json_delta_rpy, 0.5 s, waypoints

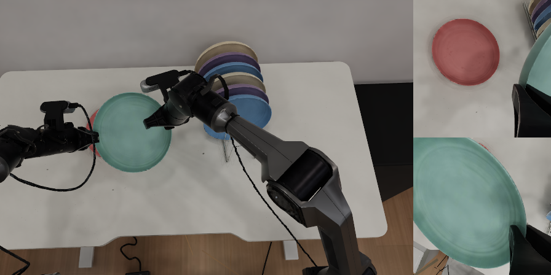R 377 51 236, 22 27 -94, 42 -89 -16, 10. L 352 243 211, 42 -42 -81, -18 -91 37, 3. Camera -9 -33 994, 41 -1 -91, -4 -100 -1

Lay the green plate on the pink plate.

{"right": {"position": {"x": -10.4, "y": -53.2, "z": 22.3}, "rotation": {"roll": 0.3, "pitch": -10.5, "yaw": 3.5}, "grip": 0.30}, "left": {"position": {"x": 16.1, "y": 19.1, "z": -32.5}, "rotation": {"roll": -0.2, "pitch": 5.2, "yaw": 2.9}, "grip": 0.00}}
